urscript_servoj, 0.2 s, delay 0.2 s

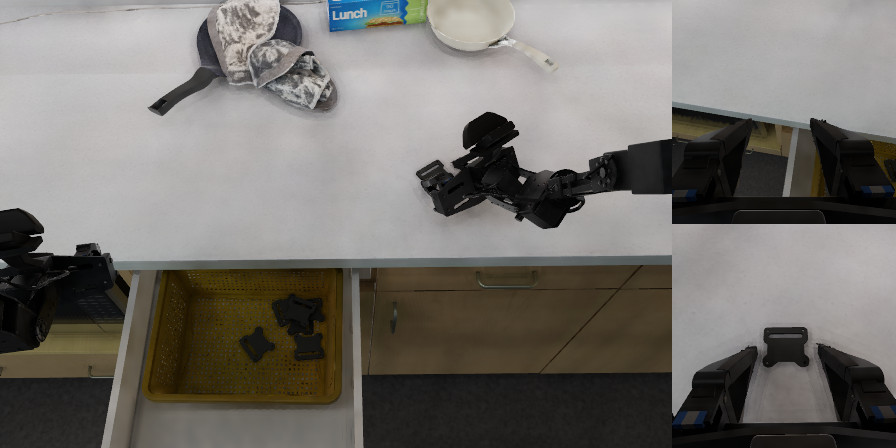R joints 8 56 5 -49 -28 27, 556 -151 17, 65 43 -63, 56 -83 1, 63. L joints 19 25 57 11 -46 -3, 369 388 113, 78 12 -62, 16 -99 0, 59. Camera -15 15 845, 50 1 -87, -1 -100 -2
servoj([0.1474, 0.9855, 0.0888, -0.8569, -0.4963, 0.4634]) # right
rq_move(14) # right
servoj([0.3362, 0.4376, 1.0032, 0.1871, -0.8095, -0.0450]) # left
rq_move(32) # left

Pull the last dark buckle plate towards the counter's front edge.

servoj([0.1554, 1.0233, 0.0601, -0.8317, -0.5084, 0.4389]) # right
rq_move(9) # right
rq_move(30) # left
